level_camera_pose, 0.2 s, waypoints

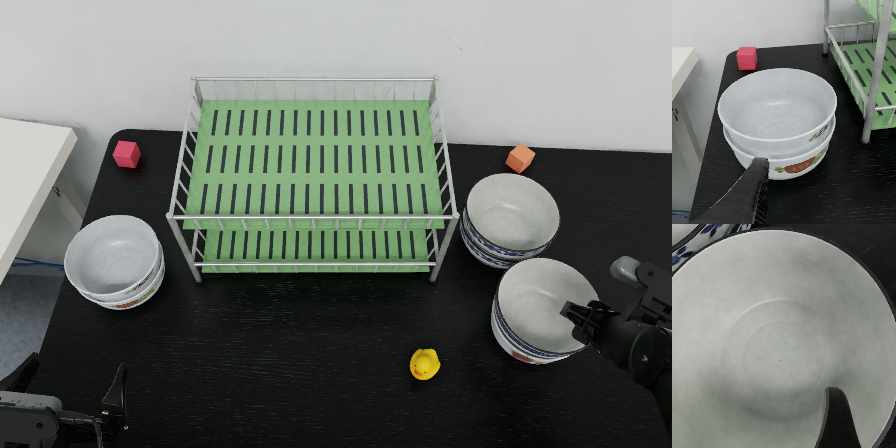R 361 704 269, 13 86 49, 87 14 -48, 41. L -299 658 197, 6 30 95, 99 9 -9, 100. Camera 859, 1 85 52, 100 -1 0
R590676317513586549587514452041 L425665299506530595599509491100

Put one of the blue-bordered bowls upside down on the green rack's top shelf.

R593678319515585551587513453041
